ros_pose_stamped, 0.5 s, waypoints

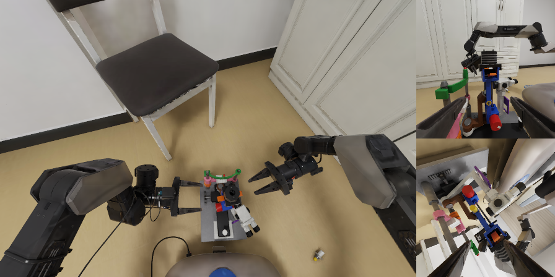R 358 -116 292, -31 91 -29, -82 -10 56, 50. L 328 71 276, 0 -99 -15, -100 0 0, 70. Camera 230 40 823, 51 0 -86, -1 -100 0
right_pose: {position: {x: 0.3579, y: -0.1164, z: 0.2923}, orientation: {x: -0.476, y: 0.645, z: 0.570, w: 0.182}}
right_gripper: {position: 0.0500}
left_pose: {position: {x: 0.3279, y: 0.0709, z: 0.2758}, orientation: {x: 0.538, y: -0.536, z: 0.461, w: 0.459}}
left_gripper: {position: 0.0696}

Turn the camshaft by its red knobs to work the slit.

right_pose: {position: {x: 0.3299, y: -0.0960, z: 0.1671}, orientation: {x: -0.279, y: 0.701, z: 0.647, w: 0.107}}
right_gripper: {position: 0.0492}
left_pose: {position: {x: 0.3272, y: 0.0683, z: 0.2766}, orientation: {x: 0.536, y: -0.537, z: 0.461, w: 0.460}}
left_gripper: {position: 0.0700}
